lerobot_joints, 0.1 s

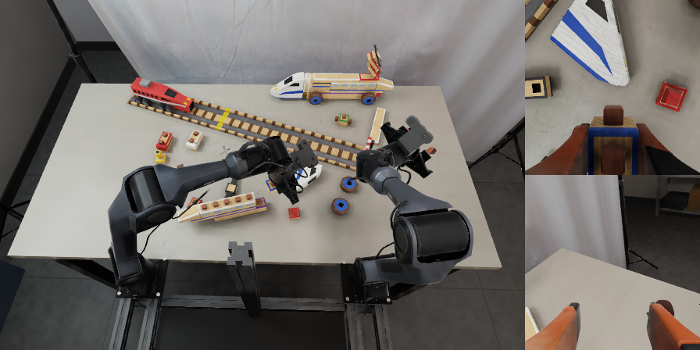R joints 2 81 -35 91 -55 -47, 312 -432 219, 56 -76 -34, -83 -54 -14, 51. L joints -65 112 -94 10 63 -1, 236 -82 141, 27 -13 -95, -88 -43 -19, 31. Camera -192 -49 903, 50 3 -86, 3 -100 -2
{"right_j1.pos": 1.6, "right_j2.pos": 80.7, "right_j3.pos": -34.8, "right_j4.pos": 90.5, "right_j5.pos": -55.3, "right_j6.pos": -47.0, "right_grip.pos": 51, "left_j1.pos": -65.0, "left_j2.pos": 112.0, "left_j3.pos": -93.8, "left_j4.pos": 10.3, "left_j5.pos": 62.9, "left_j6.pos": -0.8, "left_grip.pos": 31}

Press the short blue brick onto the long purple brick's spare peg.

{"right_j1.pos": 1.6, "right_j2.pos": 80.7, "right_j3.pos": -34.7, "right_j4.pos": 90.5, "right_j5.pos": -55.3, "right_j6.pos": -47.0, "right_grip.pos": 51, "left_j1.pos": -68.5, "left_j2.pos": 114.1, "left_j3.pos": -90.3, "left_j4.pos": 12.3, "left_j5.pos": 63.7, "left_j6.pos": -0.1, "left_grip.pos": 18}
